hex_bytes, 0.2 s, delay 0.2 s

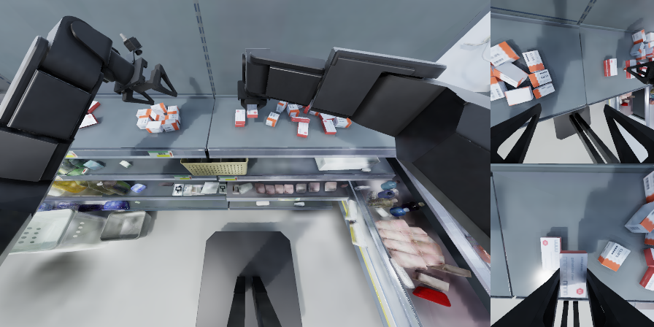R 26 333 435, -2 97 25, 100 1 3, 37. L -256 258 389, 38 87 32, 92 -36 -13, 99. Base. Camera 409, 0 86 51, 100 0 0

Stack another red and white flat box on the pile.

85B7198387F683A800AC780080080080080080002F800800800
